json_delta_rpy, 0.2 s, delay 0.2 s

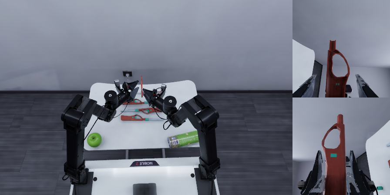R 411 -12 181, 70 71 -3, -4 0 -100, 29. L 451 25 180, 70 -71 -5, 5 -2 100, 54. Camera -96 -13 996, 50 -1 -87, -4 -100 -1

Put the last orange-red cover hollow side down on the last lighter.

{"right": {"position": {"x": 6.5, "y": -6.1, "z": -7.4}, "rotation": {"roll": -4.9, "pitch": -4.9, "yaw": 5.2}, "grip": 0.18}, "left": {"position": {"x": 4.8, "y": 5.7, "z": -8.6}, "rotation": {"roll": 4.6, "pitch": -4.4, "yaw": -5.3}, "grip": 0.62}}
